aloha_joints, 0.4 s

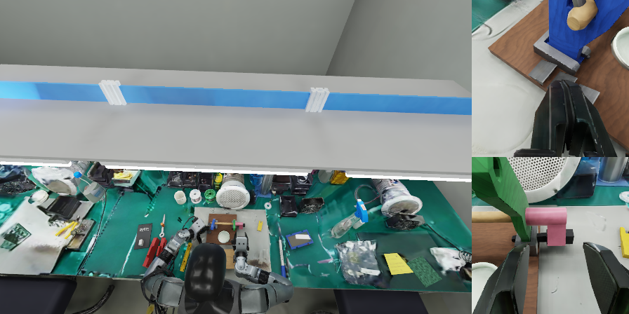R joints -31 -46 66 -26 46 -7 -65, 283 -90 77, 96 5 -28, 4 -100 -2, 41. L joints -29 47 -24 -2 -31 27 -30, 318 94 25, 51 -65 -56, -79 -62 0, 0. Camera -48 -66 1090, 64 3 -76, 7 -100 2
[-0.509, 0.823, -0.427, -0.028, -0.538, 0.468, -0.517, 0.00, -0.540, -0.795, 1.145, -0.451, 0.811, -0.115, -1.131, 0.50]

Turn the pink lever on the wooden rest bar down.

[-0.510, 0.823, -0.431, -0.032, -0.546, 0.495, -0.514, 0.00, -0.534, -0.800, 1.156, -0.465, 0.793, -0.105, -1.146, 0.50]
